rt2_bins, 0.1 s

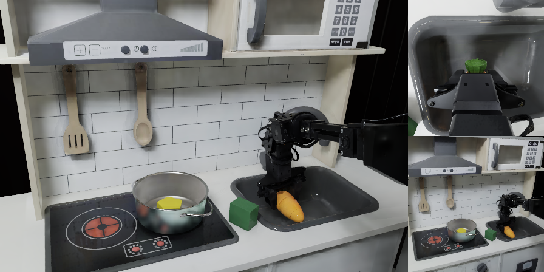R 365 -109 -4, 8 -21 -98, -8 -98 20, 34. Camera -99 289 356, 83 -41 -38, -42 -90 4

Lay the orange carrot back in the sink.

0 128 128 124 128 128 128 255
